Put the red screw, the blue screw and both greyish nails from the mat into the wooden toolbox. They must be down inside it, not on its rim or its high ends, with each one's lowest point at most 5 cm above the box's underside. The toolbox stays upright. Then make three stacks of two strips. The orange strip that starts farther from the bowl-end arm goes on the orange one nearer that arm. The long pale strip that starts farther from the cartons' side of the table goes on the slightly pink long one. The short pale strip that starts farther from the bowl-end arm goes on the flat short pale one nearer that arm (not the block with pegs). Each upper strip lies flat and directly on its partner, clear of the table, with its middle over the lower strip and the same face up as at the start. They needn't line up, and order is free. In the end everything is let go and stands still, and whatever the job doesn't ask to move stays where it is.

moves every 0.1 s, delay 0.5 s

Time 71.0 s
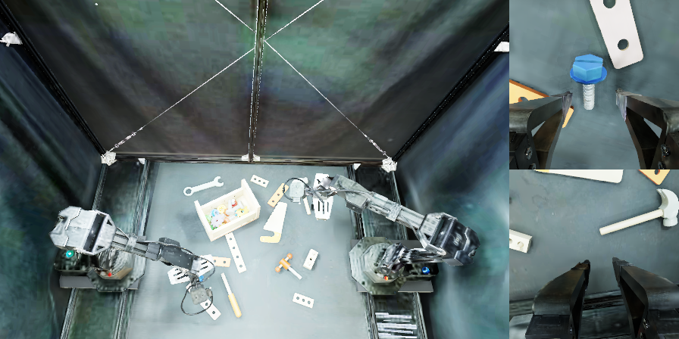C564 R560767349491599506507495600022 L457803295495600498592505540042

L500500500
L500500500
L500499500
hold
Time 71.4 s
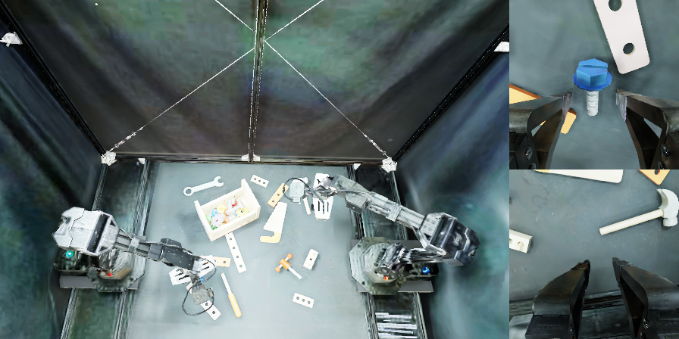C564 R560767349491599506507495600022 L458804295496600498592504540042

L499498500
L498497500
L499497500
L499497500500500500460
L500498500500500500460
L500497500500500499472
L501497500500500499491
L500498500500500499491
L500498500500500500491
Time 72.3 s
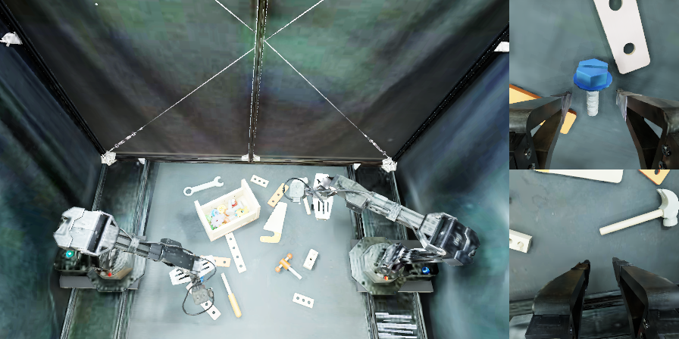C564 R560767349491599506507495600022 L458804295496600498592504540036

L501497500
L500498500
L501497500
L501497500
L501498500
L502497500
L501497500
L501498500
L501498500
L501498500
L501498500
L501497500
L501498500
L501498500
L502498500
L502498500
L502498500
L502498500
L502498500
